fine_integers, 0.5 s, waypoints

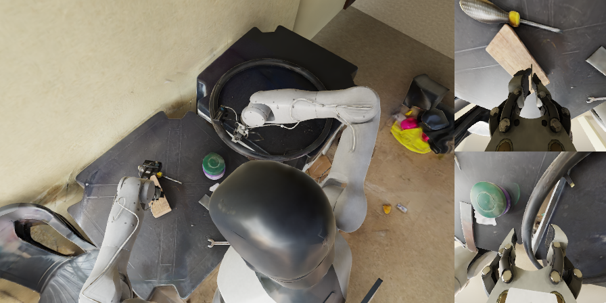R 458 -313 162, 29 13 -95, 39 -92 -1, 62. L 512 84 88, 17 -20 -96, -79 -61 -1, 1. Camera 59 127 1198, 32 -31 -90, -69 -72 0
45764,-31297,16210,-29748,-6041,-4771,6156,51233,8449,8786,27018,-13263,3658,105

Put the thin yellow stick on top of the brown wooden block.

45769,-31317,16214,-29765,-6023,-4783,6350,53766,9069,7186,28107,-10998,3750,0
